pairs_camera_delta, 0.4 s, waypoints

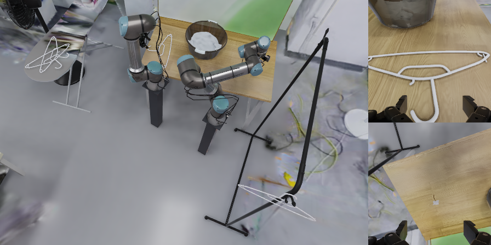R 533 -466 1871, 16 6 98, -85 -50 17, 87. L -308 -687 2283, 61 42 67, -14 89 -43, 87. Camera 1805, 8 -46 -89

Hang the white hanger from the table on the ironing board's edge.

L: position x=-13 y=+11 z=+6 rotation rx=-2.6 ry=-0.4 rz=-6.6
